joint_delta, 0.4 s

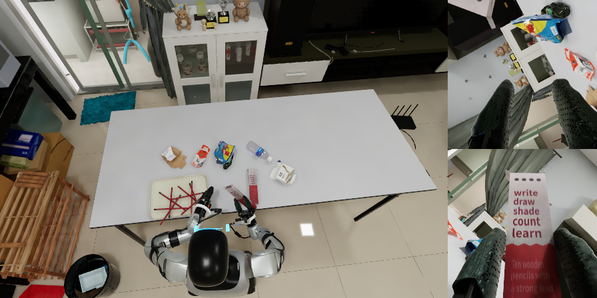R joints -17 -23 43 46 -42 -45 -69, 306 -100 115, 77 40 51, -6 -74 67, 42. L joints -35 50 -64 -34 85 41 -43, 335 45 159, 93 -34 -17, 1 48 -88, 34. Camera -101 -13 1185, 54 -2 -84, -3 -100 0

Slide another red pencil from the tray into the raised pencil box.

R500500500500500500500458 L504519642506244579334501
